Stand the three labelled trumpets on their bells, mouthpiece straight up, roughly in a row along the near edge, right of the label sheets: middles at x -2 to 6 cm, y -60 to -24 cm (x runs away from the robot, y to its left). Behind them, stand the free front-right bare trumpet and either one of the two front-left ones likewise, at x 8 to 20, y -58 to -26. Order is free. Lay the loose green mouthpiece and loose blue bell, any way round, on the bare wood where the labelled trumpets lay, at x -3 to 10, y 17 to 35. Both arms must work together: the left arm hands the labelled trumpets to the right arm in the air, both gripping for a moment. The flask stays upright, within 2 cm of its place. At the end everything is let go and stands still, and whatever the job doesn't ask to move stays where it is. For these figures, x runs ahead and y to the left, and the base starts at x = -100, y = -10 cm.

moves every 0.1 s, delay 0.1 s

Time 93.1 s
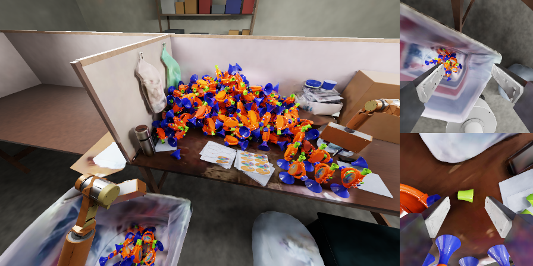C541 R673642371503600502569500427042e675550287 L427654318504596529596488525059e412644238

R500514500
R500511500
R500510500
R500512500
R500508500500500500460
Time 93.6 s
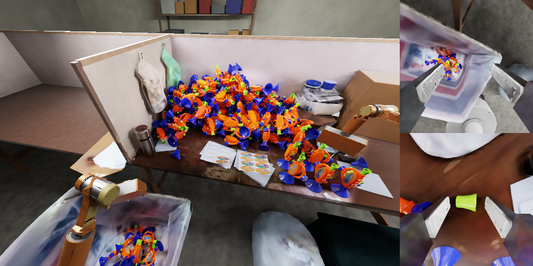C541 R673648371503600502568500427042e673552288 L427654317504596529596488525059e412644238

R500502500500500500460
R500499500500500500478
R500499500500500500478
R500500500500500500478
R500489500
R500479500
R499468501
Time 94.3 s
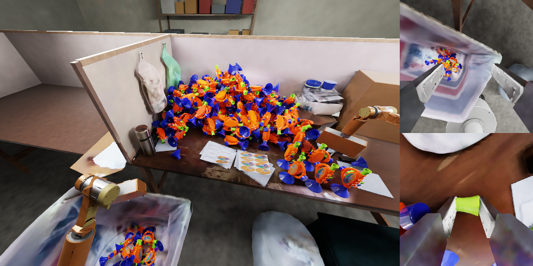C541 R673646370503600502568499427023e674551287 L427654317504596529596488525059e412644238

R498460501501499500490
R489458501502492499490
R481457500504486499490
R476463501504484498490
R476470500504484498490
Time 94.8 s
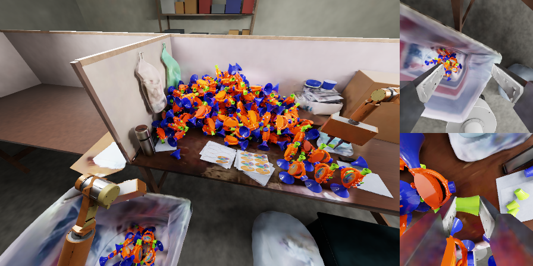C541 R666625371504600507579501439023e678544284 L427654317504596529596488525059e412644238

R475473500504483498490
R476474500505483498490
R475473500505483498490
R475474500504483498490
R475474500504483498490
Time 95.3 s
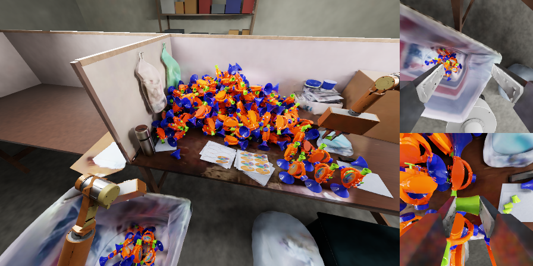C541 R652611370504599516595501468023e680539281 L427654317504596529596488525059e412644238

R475474500504483498490
R475474500504483497490
R475474500504483497490
R474473500505483498490
R476474500505484498490
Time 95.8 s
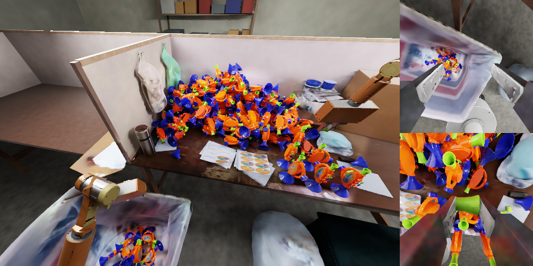C541 R639598370502597524600498500023e680535281 L427654317504596529596488525059e412644238

R476475500504484498490
R477476500503484498490
R479478500503486499490
R482482500503488499490
R491490500502494499490
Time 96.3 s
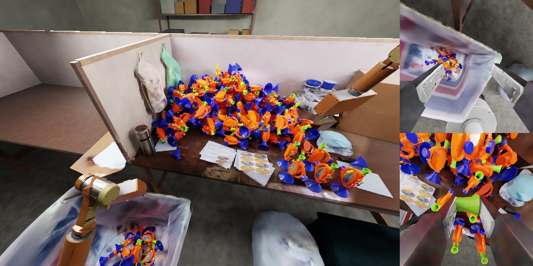C541 R628588371497595530596494527023e679534282 L428655319504596529596488525059e412645239

R498497500
hold
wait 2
R494500504501498499490e496501504
R477502514502494498490e486504516
R453506526504488497490e471510530
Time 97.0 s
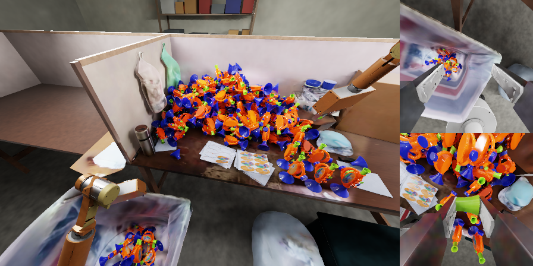C541 R624586374497594533595492531023e673536287 L428655319504596529596488525059e412645239

R426513535506483496490e455518543
R402521536507479496490e441529549
R382531530507476498490e428542549
R367542520506475501490e418557543
R359551506504476504490e410568532
